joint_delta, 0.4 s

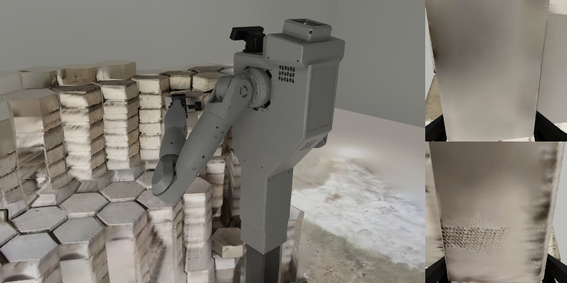R joints -6 -36 26 139 56 -14 37, 473 -26 1371, 79 61 -12, 11 6 99, 74. L joints -9 47 -4 -141 -38 4 33, 462 150 1369, 79 -59 -17, -17 6 -98, 75. Camera -1037 1148 1836, 73 -59 -34, -63 -78 0

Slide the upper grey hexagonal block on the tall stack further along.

R493504501487499502495458 L514492495511495493484459
